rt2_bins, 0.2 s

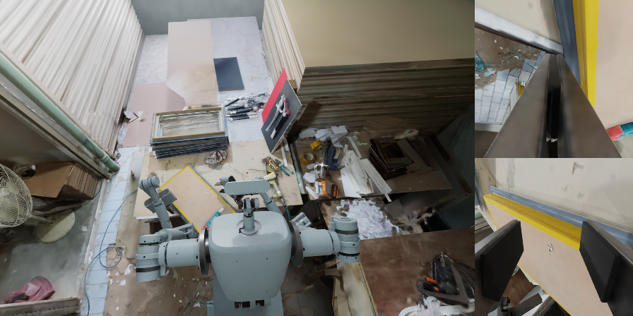R 425 138 85, 33 63 -71, -58 -46 -67, 51. L 295 439 68, -21 -25 -95, 43 -89 14, 0. Camera -104 47 1375, 50 -3 -87, -7 -100 -1

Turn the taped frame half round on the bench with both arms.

0 130 129 121 128 127 128 109 128 128 120 128 128 128 255
